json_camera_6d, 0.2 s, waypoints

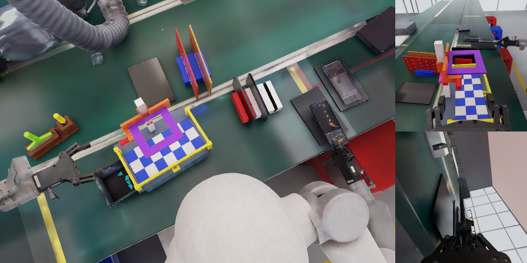R 461 44 1018, -36 -89 27, 18 -35 -92, 7. L -270 70 765, 82 -41 39, 52 81 -26, 67. Camera 1037, 0 -29 -96
{"right": {"position": [0.461, 0.044, 1.018], "rotation": [-0.916, 0.283, -0.285, 0.180, -0.345, -0.921], "gripper": 0.007}, "left": {"position": [-0.270, 0.070, 0.765], "rotation": [0.216, -0.419, -0.882, 0.525, 0.812, -0.257], "gripper": 0.067}}

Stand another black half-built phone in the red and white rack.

{"right": {"position": [0.439, 0.028, 1.005], "rotation": [-0.868, 0.225, -0.442, 0.337, -0.387, -0.858], "gripper": 0.000}, "left": {"position": [-0.269, 0.070, 0.765], "rotation": [0.216, -0.419, -0.882, 0.525, 0.812, -0.257], "gripper": 0.068}}
